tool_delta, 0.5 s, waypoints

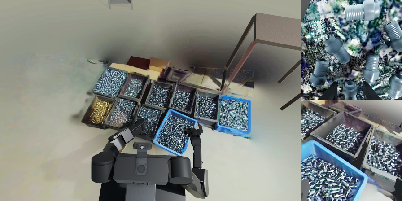R 360 1240 569, 5 36 93, 96 -27 6, 99. L -76 1451 639, -4 99 13, 97 0 25, 30. Camera 1577, 1 84 55, 100 -1 0

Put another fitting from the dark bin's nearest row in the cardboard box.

R500500500 L498501500500500500470
